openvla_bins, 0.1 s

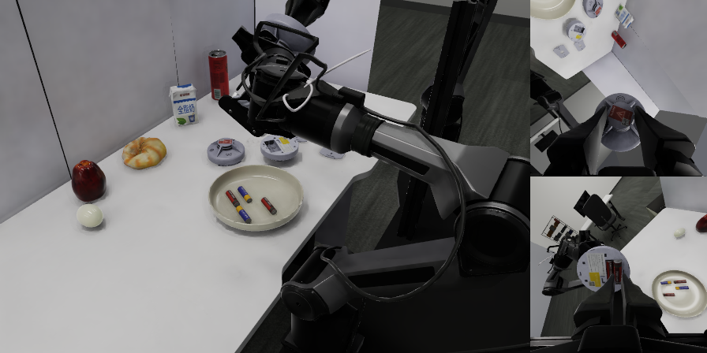R 40 -241 735, -49 82 -31, -42 9 90, 8. L 16 -185 687, 2 -46 89, -75 -59 -29, 42. Camera 651, -1 -80 -60

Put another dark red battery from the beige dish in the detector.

126 130 127 128 128 128 0 128 128 128 128 128 128 50
